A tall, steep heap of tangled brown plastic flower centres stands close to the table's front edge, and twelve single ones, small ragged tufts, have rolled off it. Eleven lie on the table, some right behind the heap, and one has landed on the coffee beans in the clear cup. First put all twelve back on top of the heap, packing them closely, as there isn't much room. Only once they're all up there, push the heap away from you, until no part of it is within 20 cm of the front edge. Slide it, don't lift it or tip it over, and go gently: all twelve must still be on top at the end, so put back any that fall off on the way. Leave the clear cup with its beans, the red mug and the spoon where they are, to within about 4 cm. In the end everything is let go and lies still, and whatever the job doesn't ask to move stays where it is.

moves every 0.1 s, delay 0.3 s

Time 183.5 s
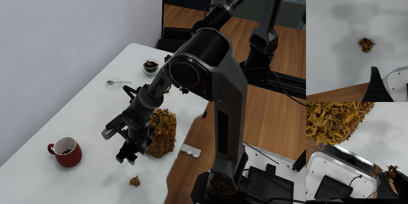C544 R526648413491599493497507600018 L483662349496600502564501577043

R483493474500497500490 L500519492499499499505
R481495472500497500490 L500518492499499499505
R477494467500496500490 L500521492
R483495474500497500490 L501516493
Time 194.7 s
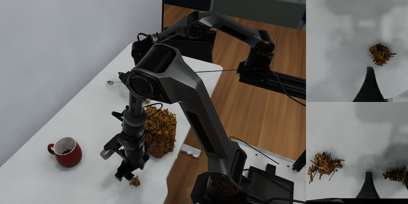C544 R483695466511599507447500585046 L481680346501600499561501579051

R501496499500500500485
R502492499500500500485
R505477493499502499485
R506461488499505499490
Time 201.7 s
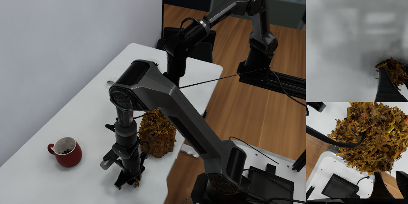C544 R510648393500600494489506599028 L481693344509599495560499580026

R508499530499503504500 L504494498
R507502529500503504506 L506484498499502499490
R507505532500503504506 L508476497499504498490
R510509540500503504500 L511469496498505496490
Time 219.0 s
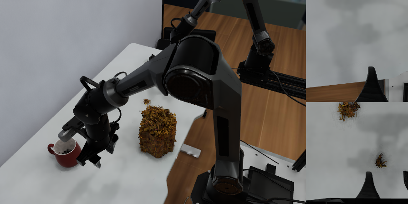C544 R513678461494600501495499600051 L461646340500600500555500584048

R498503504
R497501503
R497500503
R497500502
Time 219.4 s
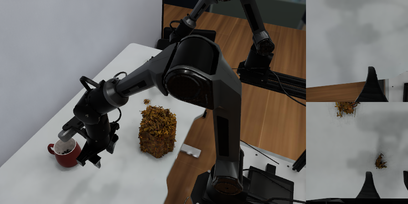C544 R513681462495600501493499600051 L461646340500600500555500584048

R498500502
R498500502
R498500501
R499501501
hold
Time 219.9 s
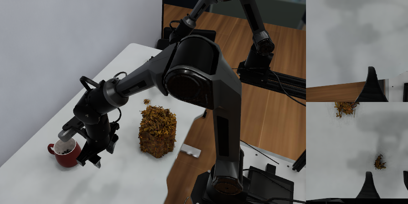C544 R513681462495600501492499600051 L461646340500600500555500584048

hold
hold
hold
R501509497500500498500
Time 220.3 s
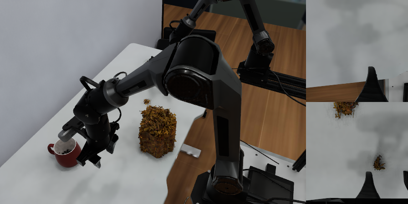C544 R513681463494600501492499600051 L461646340500600500555500584048

R501519494500499496500
R502526493500498495500
R503528493500498495500
R502524495500498496500
R501520496500499497500
R500514497
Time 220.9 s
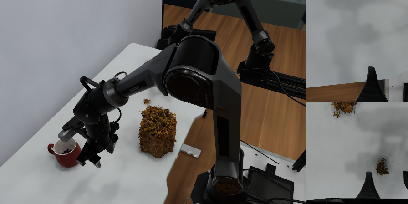C544 R513687462498600500491499600051 L461646340500600500555500584048

R500509498
R500505498
R500503498500499499500
R500502497500499499462
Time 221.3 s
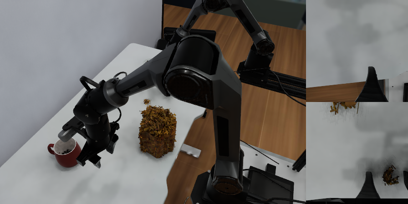C544 R514694462501600500491500600051 L461646340500600500555500584048

R500501497500499499462
R502500497500500499469
R504500498500500498487
R505497498
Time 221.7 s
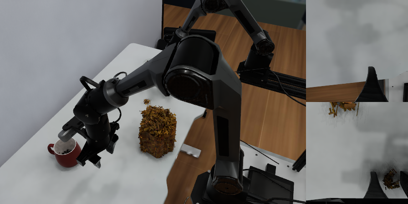C544 R513695462501600500491500600029 L461646340500600500555500584048

R506493498500500499500
R508477496500500498500
R510461494500501496490
R502445485500500498490
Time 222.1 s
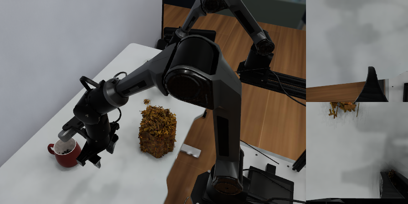C544 R513695462501600500491500600011 L461646340500600500555500584048

R493437478500500501504
R485437467500500504500
R480438460500501506490
R481442452499502505490
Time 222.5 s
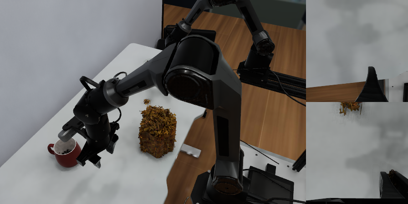C544 R513683460502600501489500599011 L461646340500600500555500584048

R484445448498502504504
R487450443497502503500
R490454440497501503490
R494463444497501502490
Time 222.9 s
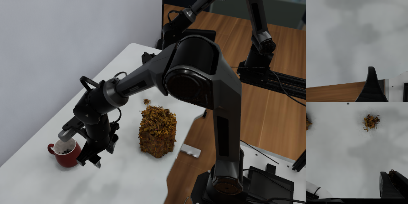C544 R506664448496600502488498599011 L461646340500600500555500584048

R496470450497501501504
R497475455497501501500
R499482468498502500490
R500488467498502500490
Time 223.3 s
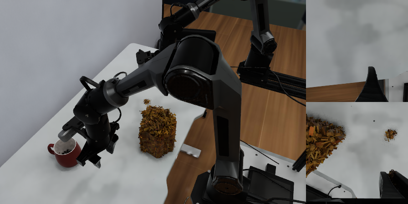C544 R501651429493600500487499599011 L461646340500600500555500584048

R501492463498501499504
R500493457497501499500
R502494465498501499490
R502499468498501499490
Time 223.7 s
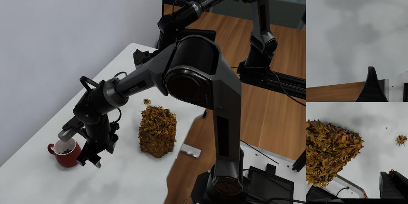C544 R499645418490599498487500599011 L461646340500600500555500584048

R501502471498501499504
R501504472
R501504475498501498490
R502503479
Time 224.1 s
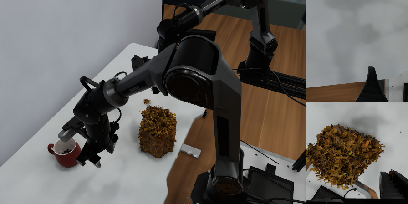C544 R498644406489599496486502599011 L461646340500600500555500584048

R503503483499501498504
R503503486
R503503488499501499490
R503503489
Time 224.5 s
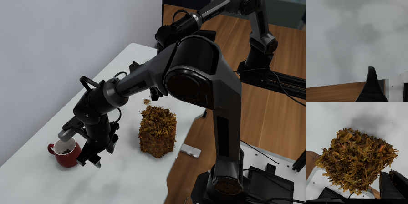C544 R497645399490599495486503599011 L461646340500600500555500584048

R502504489499501499504
R501503489
R502502491499501499490
R503501494
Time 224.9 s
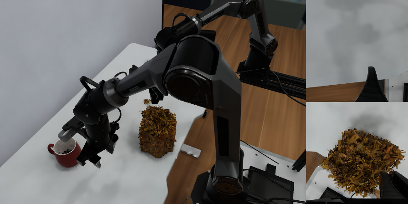C544 R497647396490599495486503599011 L461646340500600500555500584048

R504500496499501499504
R503499497
R503499497499501499490
R503499497
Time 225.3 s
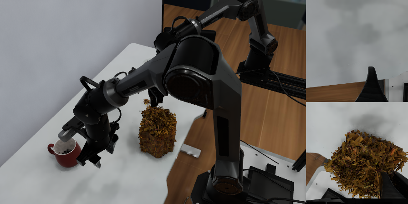C544 R496648394490599495486503599010 L461646340500600500555500584048

R503500497499501499504
R503499498
R502499499500500499490
hold
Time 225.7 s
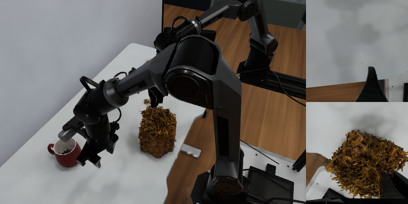C544 R497648394490599495486504599010 L461646340500600500554500584048

R500499500500500500504
hold
hold
R499507500501500499490
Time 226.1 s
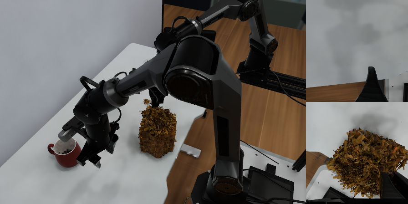C544 R497647394491599495487504599010 L461646340500600500554500584048

R498513499
R498519499502500497504
R499522500502501497500
R500519500501501497500
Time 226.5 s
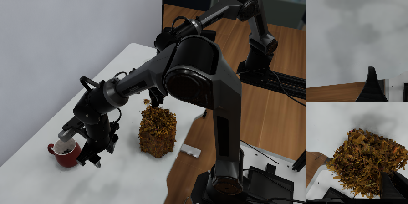C544 R497648394491599495487504599010 L461646340500600500554500584048

R501515500501500498490
R499509500
R498506499500500500504
R498503499500500500509
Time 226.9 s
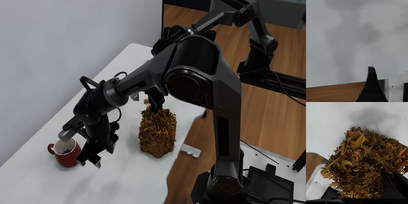C544 R497654394495600497487503599010 L461646340500600500554500584048

R498502499
R498501499500500500514
R499501500500500500505
R501498501
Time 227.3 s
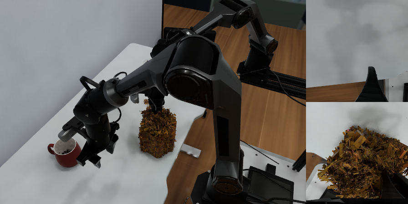C544 R497656394496600497487502599011 L461646340500600500554500584048

R502494502
R502482504499500502500
R502471505498501504500
R498466511497501506500 L502500509
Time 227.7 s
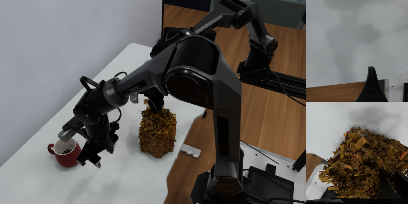C544 R497656393495600497487502599017 L461646340500600500554500584048

R494468519497501506500 L504500519500501500500
R489479532499501505500 L505500530501504500500
R487488541500501504500 L505501539501506500500
R487493543500501503500 L503500540501506501500
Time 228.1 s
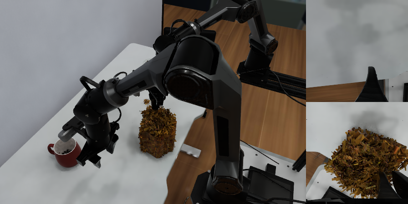C544 R497648395492600495488504599016 L461646340500600500554500584048

R489497544501501502504 L501500544501506502500
R490498544 L500500546501507502500
R491500545502501502500 L500501548501507502500
R493499535 L499500537501506502500
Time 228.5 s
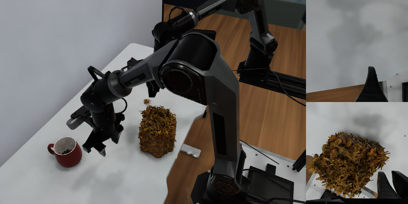C544 R494645406489599495490504599017 L463647351500600500560500580048

R494500535 L500501536501506502500
R494501539502500501500 L500502539501506502500
R494502546 L500502545501507502500
R495501537 L500501536501506502500
